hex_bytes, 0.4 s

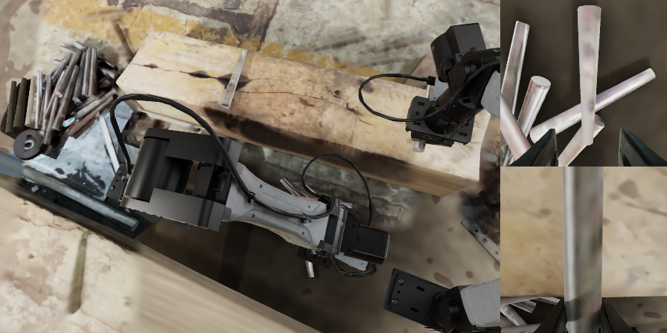R 274 650 220, 1 100 -1, 96 -1 -30, 22. L 79 751 24, 8 100 -5, -37 -1 -93, 43. Camera 862, -9 96 25, 100 10 0

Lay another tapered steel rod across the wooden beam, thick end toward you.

7F6805809800800800FFF7FE7FF8088088058018F4
